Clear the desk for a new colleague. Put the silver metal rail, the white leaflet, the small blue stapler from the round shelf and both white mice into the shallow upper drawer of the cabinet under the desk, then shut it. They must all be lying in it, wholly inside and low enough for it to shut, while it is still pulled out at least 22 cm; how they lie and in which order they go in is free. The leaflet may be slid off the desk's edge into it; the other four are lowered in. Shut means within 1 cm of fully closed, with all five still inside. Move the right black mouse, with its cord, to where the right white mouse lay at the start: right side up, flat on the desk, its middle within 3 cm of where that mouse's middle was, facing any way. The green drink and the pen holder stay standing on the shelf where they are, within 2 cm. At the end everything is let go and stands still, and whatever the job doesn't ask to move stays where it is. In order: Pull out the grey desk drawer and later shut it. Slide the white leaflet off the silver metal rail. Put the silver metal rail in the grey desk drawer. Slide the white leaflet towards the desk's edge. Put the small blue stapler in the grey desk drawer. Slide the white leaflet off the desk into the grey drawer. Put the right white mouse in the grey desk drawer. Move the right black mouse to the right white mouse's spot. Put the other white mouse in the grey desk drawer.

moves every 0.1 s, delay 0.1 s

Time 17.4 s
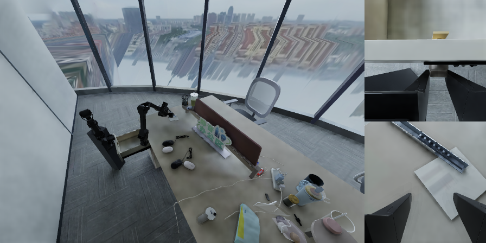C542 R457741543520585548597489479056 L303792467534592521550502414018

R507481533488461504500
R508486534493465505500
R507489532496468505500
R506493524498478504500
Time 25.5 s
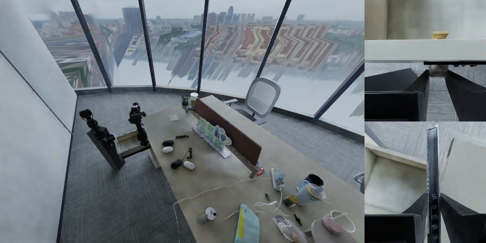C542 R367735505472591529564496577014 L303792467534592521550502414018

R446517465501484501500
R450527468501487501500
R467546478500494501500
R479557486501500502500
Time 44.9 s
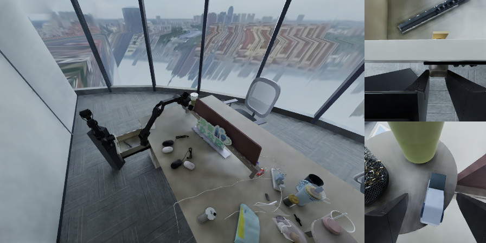C542 R520713543550576542565500424064 L303792467534592521550502414018

hold
hold
R500501500500500500460
R500500500500500500460
R500500500500500500460
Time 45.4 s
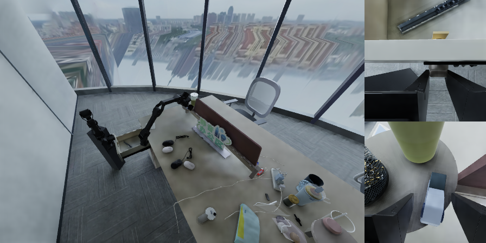C542 R520713543550576542565499424028 L303792467534592521550502414018

R500499500500500500481
R500499500500500500489
R500500500500500500490
R500499500500500500490
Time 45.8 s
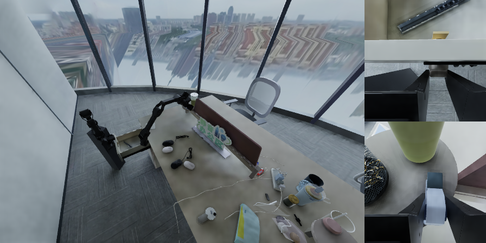C542 R520713543550576542565499424019 L303792467534592521550502414018

R500501500500500500490
hold
hold
hold
hold
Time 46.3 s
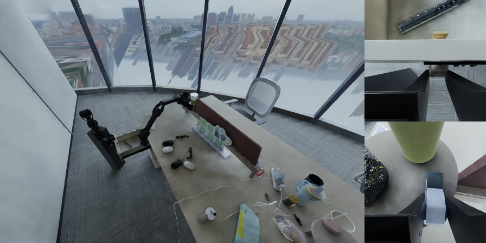C542 R520713543550576542565499424019 L303792467534592521550502414018

R498493498
R497488497
R488483489
R479483481
R463490472
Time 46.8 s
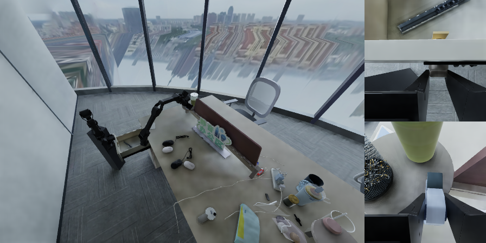C542 R516708539550576542565499424019 L303792467534592521550502414018

R453495467
R442501472500495500490
R437505478500491500490
R434509483500489500490
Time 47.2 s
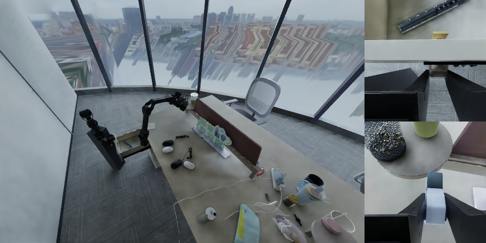C542 R494706528547576544569499428019 L303792467534592521550502414018

R434511486500488500490
R434513487500487500490
R433514489500485500490
R433513490500484500490
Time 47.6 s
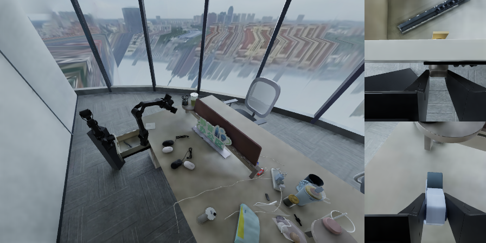C542 R466710523538576552581499442019 L303792467534592521550502414018

R433513490500483500490
R433513490500481500490
R433515489500480501490
R432514489500478501490
